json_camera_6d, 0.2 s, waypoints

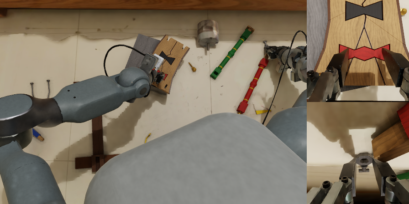R 543 -257 1277, -16 -40 90, -97 25 -6, 24. L 16 -130 1104, 26 -24 94, 86 50 -11, 47. Camera 1203, 0 -22 -98
{"right": {"position": [0.543, -0.257, 1.277], "rotation": [0.201, 0.880, 0.430, -0.966, 0.250, -0.061], "gripper": 0.024}, "left": {"position": [0.016, -0.130, 1.104], "rotation": [0.446, -0.830, -0.336, 0.858, 0.504, -0.105], "gripper": 0.047}}

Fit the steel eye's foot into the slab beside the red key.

{"right": {"position": [0.543, -0.257, 1.277], "rotation": [0.202, 0.880, 0.430, -0.966, 0.251, -0.059], "gripper": 0.000}, "left": {"position": [0.016, -0.130, 1.104], "rotation": [0.446, -0.830, -0.335, 0.858, 0.504, -0.105], "gripper": 0.046}}
